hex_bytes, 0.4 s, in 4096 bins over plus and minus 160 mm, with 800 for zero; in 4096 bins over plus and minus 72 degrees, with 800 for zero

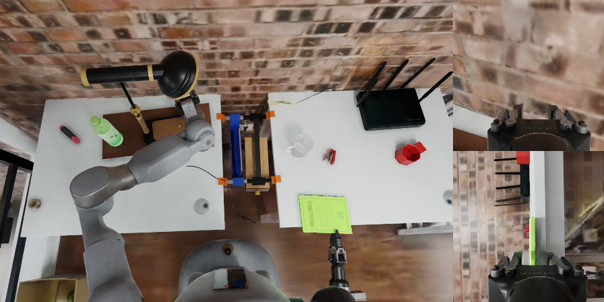R 430 1143 32, 4 -1 100, -3 100 1, 37. L -177 983 583, -30 44 85, 93 -6 36, 41. Camera 1148, 0 95 31, 100 0 0

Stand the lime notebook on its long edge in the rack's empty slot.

7FC7FA86680A804800FFF80080080080080080096F
